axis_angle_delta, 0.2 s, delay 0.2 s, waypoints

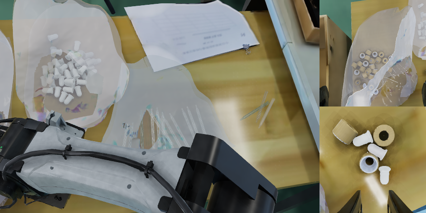R 189 60 47, 18 -7 -98, -40 -92 -1, 27. L 279 291 314, 50 -1 -87, -1 -100 0, 98. Camera 9 -5 707, 44 -20 -88, -9 -98 18

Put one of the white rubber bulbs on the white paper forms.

right position: 0.3 -1.4 -1.6; rotation: -0.27 0.81 0.52 0.5; gripper: 2.7
